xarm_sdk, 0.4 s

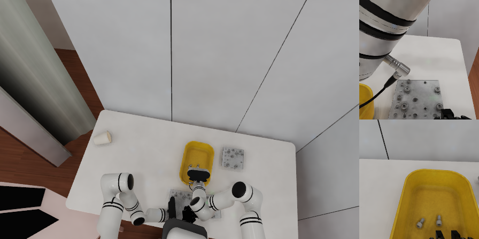R 413 -64 75, 64 0 -77, 0 -100 0, 19. L 203 -74 79, 14 -80 -59, -98 -17 0, 0. Camera 47 24 1359, 46 3 -89, 11 -99 2
right.set_servo_cartesian([412.7, -64.2, 75.3, -179.8, -40.0, 0.1])
right.set_gripper_position(249)
left.set_servo_cartesian([203.0, -74.3, 78.6, -179.8, -54.1, -80.1])
left.set_gripper_position(0)

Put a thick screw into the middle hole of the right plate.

right.set_servo_cartesian([440.0, -63.4, 46.3, -180.0, -38.8, -7.0])
right.set_gripper_position(247)
left.set_servo_cartesian([203.0, -74.2, 78.5, -179.8, -54.1, -80.2])
